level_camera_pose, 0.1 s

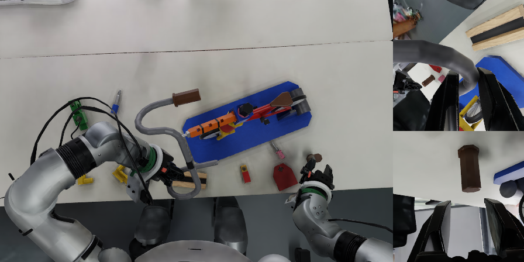R 284 791 37, 39 66 64, -86 0 52, 31. L -49 740 14, 54 80 -25, -62 58 52, 14. Camera 862, -1 99 15, 100 1 0
R571698259539566564414500552031 L488685254554580475438558552014

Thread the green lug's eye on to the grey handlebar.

R571692265536564567412500547032 L482684255547587487435544562000
